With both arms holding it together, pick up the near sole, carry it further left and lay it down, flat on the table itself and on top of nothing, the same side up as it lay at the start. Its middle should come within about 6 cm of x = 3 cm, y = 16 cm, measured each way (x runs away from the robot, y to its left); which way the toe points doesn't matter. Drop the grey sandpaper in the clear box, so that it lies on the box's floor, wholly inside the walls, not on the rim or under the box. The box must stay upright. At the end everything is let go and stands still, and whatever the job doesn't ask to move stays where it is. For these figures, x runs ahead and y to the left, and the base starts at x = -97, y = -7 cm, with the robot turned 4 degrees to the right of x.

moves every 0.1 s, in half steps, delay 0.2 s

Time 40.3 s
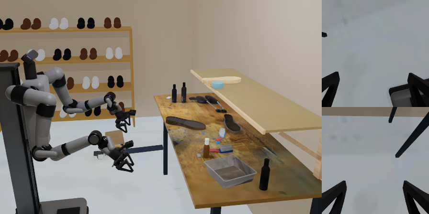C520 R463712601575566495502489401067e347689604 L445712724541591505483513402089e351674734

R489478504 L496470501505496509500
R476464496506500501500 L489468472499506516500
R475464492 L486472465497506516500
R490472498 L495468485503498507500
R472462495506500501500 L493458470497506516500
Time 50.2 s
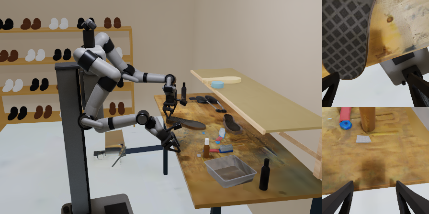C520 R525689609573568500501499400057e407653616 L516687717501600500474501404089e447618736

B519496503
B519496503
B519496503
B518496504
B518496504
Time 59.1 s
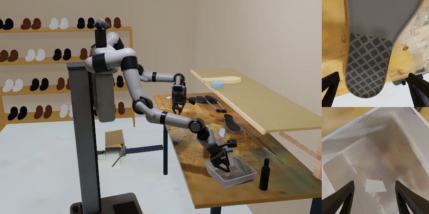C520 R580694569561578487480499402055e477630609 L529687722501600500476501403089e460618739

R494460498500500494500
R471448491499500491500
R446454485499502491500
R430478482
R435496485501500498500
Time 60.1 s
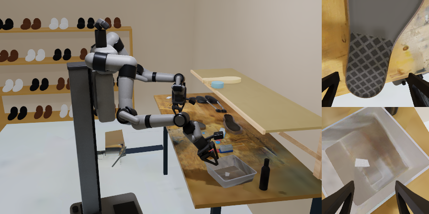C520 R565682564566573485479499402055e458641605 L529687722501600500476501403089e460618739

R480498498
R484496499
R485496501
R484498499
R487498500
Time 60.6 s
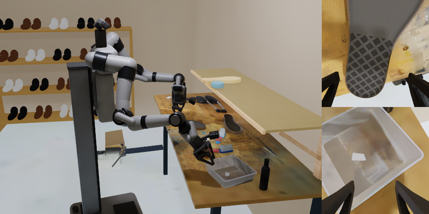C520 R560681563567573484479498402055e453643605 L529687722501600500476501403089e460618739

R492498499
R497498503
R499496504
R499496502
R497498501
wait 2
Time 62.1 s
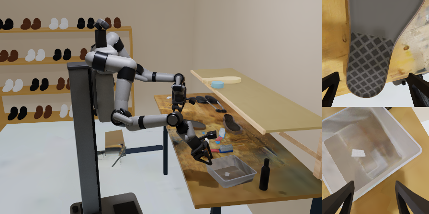C520 R558681563567573485479499402055e451644606 L529687723501600500476501403089e460618740

B497519498
B497519498
B497519498
B497519498
B496519498
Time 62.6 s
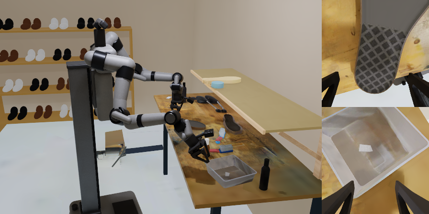C520 R555681568567573485479499402055e448644611 L527687728501600500475501403089e458618745

B496519498
B496519498
B497519498
B497519498
B497519498
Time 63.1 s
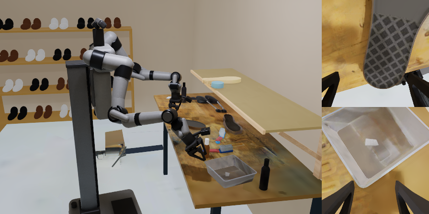C520 R552681573567573485478499402055e445644616 L524687733501600500475501403089e455618750

B497519498
B497519498
B497519498
B497519498
B496519498
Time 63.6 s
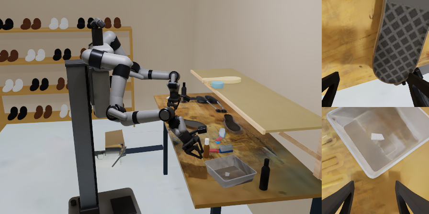C520 R549681578567573484478499402055e442644621 L522687738501600500474501403089e453618755

B496519498
B496519498
B497519498
B497519498
B497519498
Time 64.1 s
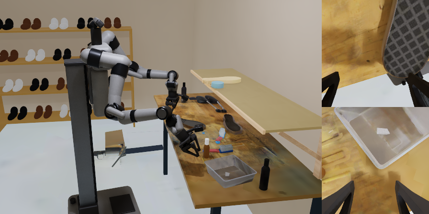C520 R545681582567573484477499403055e439644626 L520687743501600500474501403089e451618760

B497519498
B497520498
B497519498
B496519498
B496519498
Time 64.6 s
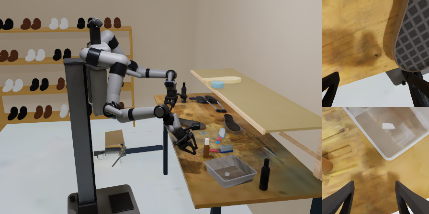C520 R542681587567573484477499403055e437644632 L517687748501600500473501404089e449618766

B496519498
B497519498
B497519498
B497519498
B497519498
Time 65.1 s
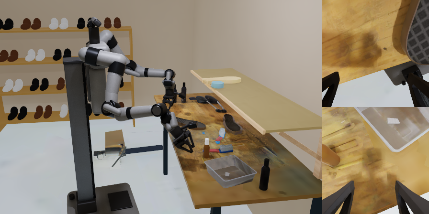C520 R539681592566573483476499403055e434644637 L515687752501600500473501404089e446618771

B497519498
B497519498
B496519498
B496519498
B496520498
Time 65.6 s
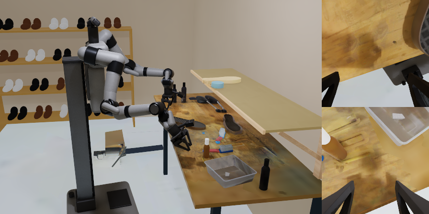C520 R536681597566573483476499403055e431644642 L513687757501600500472501404089e444618776

B497520498
B497520498
B497519498
B497519498
B497519498
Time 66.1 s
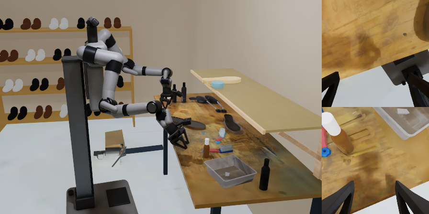C520 R533681602566573483475499403055e428644648 L511687762501600500472501404089e442618782

B497519498
B496519498
B496519498
B496519498
B497519498
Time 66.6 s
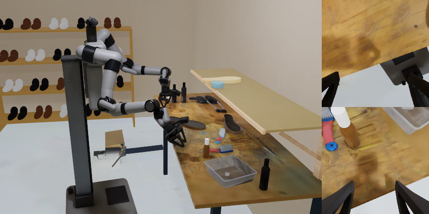C520 R530681606566573482475499403055e425644653 L508687767501600500471501404089e440618787

B497519498
B497519498
B497519498
B497519498
B497519498
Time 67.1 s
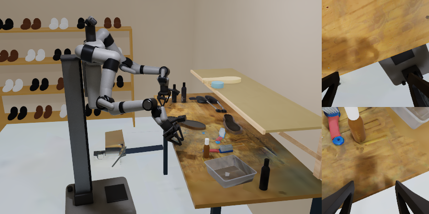C520 R527681611566573482474499403055e422644659 L506687772501600500471501404089e438618792

B496519498
B496519498
B496519498
B497519498
B497519498
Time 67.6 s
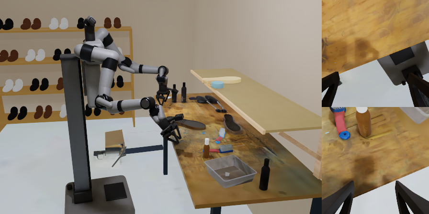C520 R524681616566573482474499403055e420644664 L504687777501600500470501404089e436618798

B497519498
B497519498
B496520498
B496520498
B496520498
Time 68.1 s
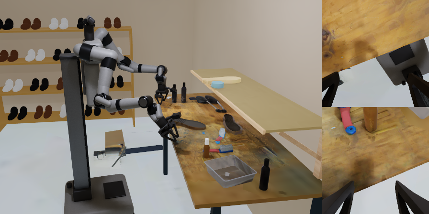C520 R521681621566573481473499404055e417644669 L502687782501600500470501405089e434618803

B497519498
B497519498
B497519498
B497519498
B497519498
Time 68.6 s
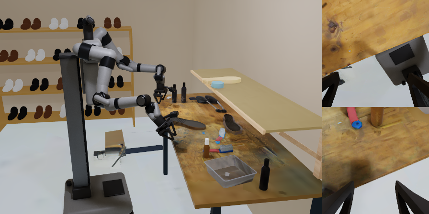C520 R518681626566573481473499404055e414644675 L500687787501600500469501405089e432618808

B497519498
B497514499
B498509499
hold
hold
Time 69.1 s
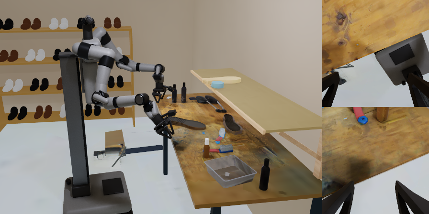C520 R515681631566573481473499404055e412644680 L498687792501600500469501405089e430618813

hold
hold
R508498527499494498535 L503498488500504494500
R514500553499486498535 L506498475497508487500
R517504572500482498521 L506500467494508482500
R516502570500484498500 L503504470494508484500
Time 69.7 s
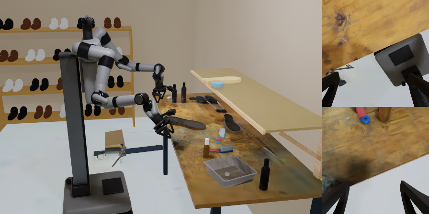C520 R516681634566573482475499403077e411644681 L498686790504600499467500405089e429619814

R518500570499484498500 L503506472494508484500
R518500570498486500500 L506502468492510482500
R516502570500488500500 L506502467493510480500e474524506
R515500565498490500500 L504504466492508482500e472526503
R506500541498494501500 L498504473494504490500
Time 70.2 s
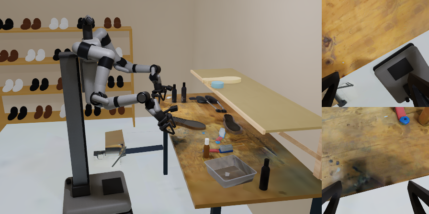C520 R520682653569572493490500401088e409646683 L501686782520598492460501408089e424623817

R506500543499496504500 L501502478495506488500
R507498553497498503500 L506498467492510482500
R512500575499494504500 L504500460490512481500
R511494546 L501502478495506488500e480518499
R511492538497502503500 L503502478493506488500e478522497
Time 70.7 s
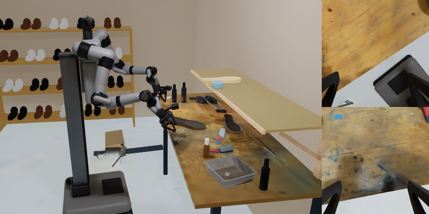C520 R521685668567574497496500400088e410647687 L503686773533593483454501411089e420627818

R510496552497504505500 L503502464490508483500
R513496580501500506500 L507496454487512478500
R509492546 L500502473493508488500
R509492539499506504500 L501502478493506488500e482514498
R506496551498510510500 L507498465488510483500e479518495
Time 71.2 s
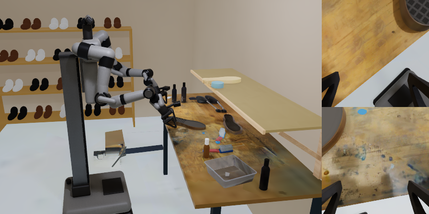C520 R523686683563578498496501400088e414649694 L504686765544586473448501415089e416630818

R508498576502508511500 L503500453486512482500
R507498574502512511500 L504502458488512481500
R504500567501516513500 L503502453484512480500
R504498569503514513500 L502504459486510482500
R504496569503518515500e535476609 L501512461487510485500
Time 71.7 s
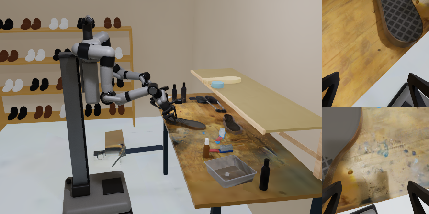C520 R523687697555583492487499401088e420649707 L507685755555573460440501420089e412633818

R501498570502522517500e538464624 L503510455485512484500
R502498577509518514500 L502506459487512485500
R501496562507516512500 L500502459487510487500
R498498541503516511500 L501502463486508488500
R499498539502514509500e520456569 L499504469490508491500
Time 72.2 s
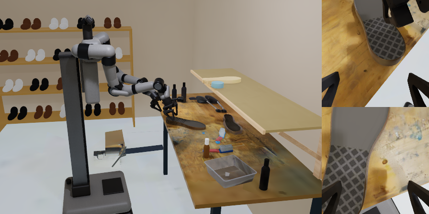C520 R523688715540591488471500404088e428642733 L509686745562557446433502426089e409636816

R504494534502512507500e520454562 L500502475492506492500
R505492528503506503500 L500500482495504495500
R507490520502504500500 L498502485495504497500
R503494511500506502500 L499500485495504495500
R503496513499506504500e514464534 L499502485497504495500
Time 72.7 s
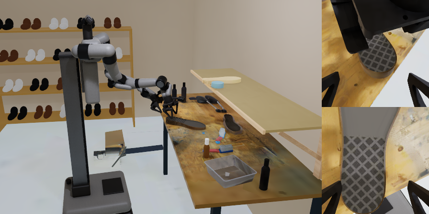C520 R522689723533594488464500407088e432634745 L509686740563550440430501428089e408638813

R505494514500506502500e514460536 L499502487497504497500
R507490522504506501500 L501498488495504497500
R505492520 L499500487495504497500
R504494507498504501500 L498502491
R502494500e507478514 L501502496
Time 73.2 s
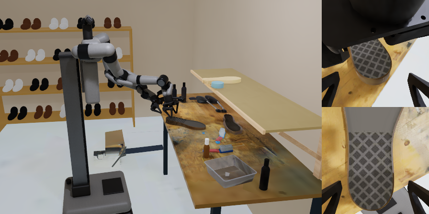C520 R522689727529595488460500408088e434628751 L509686737562545436428501431089e408638812

R504492499e505482512
R508490502
R506494499
R504496499
R504496499
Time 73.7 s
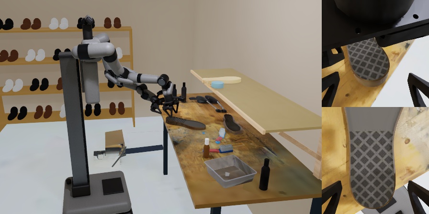C520 R522689727527595486459498409088e436625753 L509686736562544435428501431089e409638811

R502496499
R502496500
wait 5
R505514497502498500500 L500512502
R509530496 L500526502499498498500
R510538492 L500540500
R510536492 L502542492
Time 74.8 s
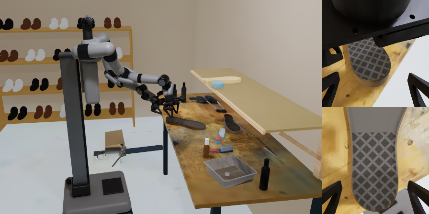C520 R523691728528595487459499409088e436625752 L510688736563543435428501431089e409639810

R516530492 L514532487
R519524488e527480482 L518522484
R513508489e520480493 L514506487
R519496490 L514500485
R523494491 L518500486
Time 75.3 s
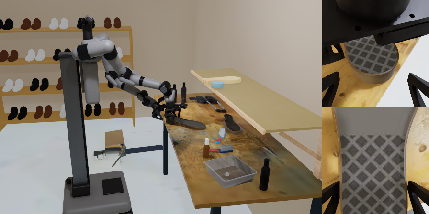C520 R525701726527596488459500409088e440624747 L512698735563543436428501430089e411640804

R522498487 L518500486
R516498485 L515494487
R514496487 L516492492
R514494487e521474491 L516492494
R513496489e521472491 L516490492
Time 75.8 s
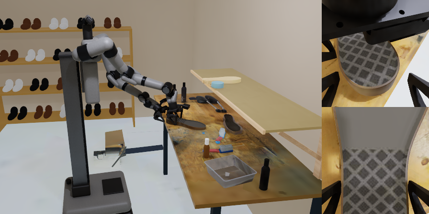C520 R529702726528595488460500408089e445621744 L515699732563543435428500430089e414639799

R518490494 L517490490
R512492493 L514490495
R507494489500502500460 L509492498500500498460
R502496492500502500460 L504494501502500499460
R501496496500500500460 L500494498502502500460
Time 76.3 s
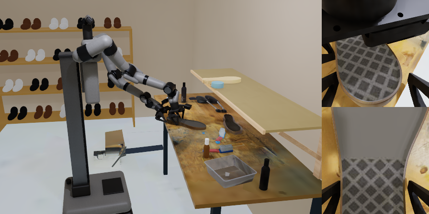C520 R531701724528595488460500408086e448618742 L518699730563543436429500430082e417638797

R499498496500500500460 L500494498500502500460
R499498496498500500460 L499496498500502500460
R501496496 L500494498500502500460
R501496496 L500496498
R500496498 L500496498
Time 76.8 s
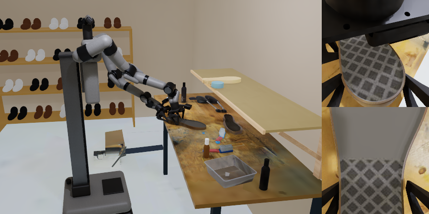C520 R532701724528595488459500409084e448618742 L518699731563543436429501430072e417638797

L500496498
L500496498
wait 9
R500476500 L500476500
R500456500 L500454500
R502434519502496500490 L502428515500494498490
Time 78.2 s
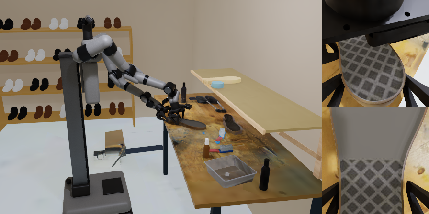C520 R531701723528595487459500409084e448617742 L518698730563543435428500431072e417638797

R503422538502490500490 L505418532501488496490
R502450558502484500490 L502444550501482496490
R502480575504478499490 L497478563502478499490
R496502567504480501490 L492500558502480500490
R497504563501482502490 L493498554498480500490
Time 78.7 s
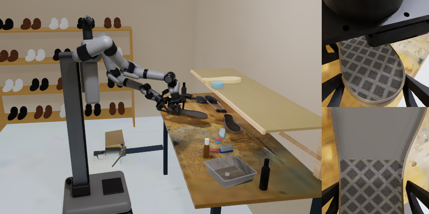C520 R533686730530595489467499405084e446615749 L519684736568543441434501425072e413638805

R499502570501480502490 L497498561498476500490
R504498569502480500490 L501494556500478498490
R504496567502480500490 L501494556500478500490
R503500573502478500490 L502496560498476500490
R506498567502478499490e503502495 L503496556499476498490
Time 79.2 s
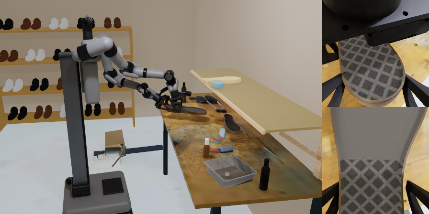C520 R533687746530595495484499401084e444615752 L518684749577544454448501415072e407641810

R506496567502478499490e509498490 L503498556500476500490e469518490
R503500571502478500490 L502500560500476500490e468520486
R501504562501482502490 L500502551500480500490
R506516553502486500490 L502516542498482500490
R508524545502488500490 L504526536499486498490
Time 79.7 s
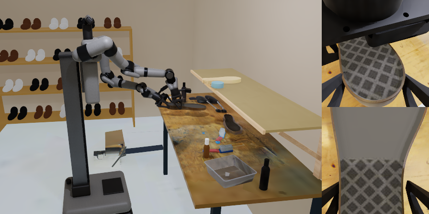C520 R534688763531595500504499400084e446614750 L518685763585544470466501406072e401645809

R507522531502492500490 L504524526499488498490e483534475
R505528514e522508477 L503530513499494498490e484550473
R502532500e505526497 L500532502e487548476
R501534506502500500490 L499534504
R502526509 L499528506
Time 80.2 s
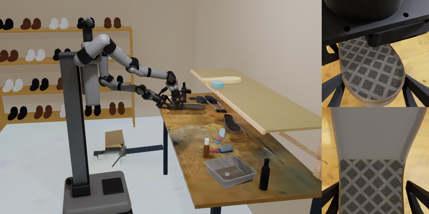C520 R535693771530595503512499401084e454609744 L519690770587543476473501404071e398650806

R500518508 L501520506
R502514507 L499516506
R501516506 L500516502e490528481
R501518506 L499520504e489524477
R499518504 L498520500
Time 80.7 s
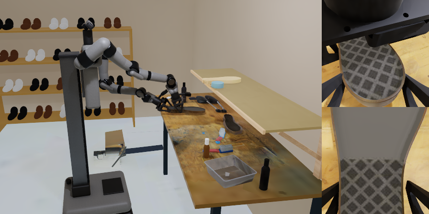C520 R535698771530595503513499401084e454614744 L519695770587543477474501404071e397656805

R500518502e498512501 L497518503e495516488
R499512504 L497512503
R501506506 L499506504e496504491
R499504506 L499502506e498496491
R497504503 L499502504e498494493
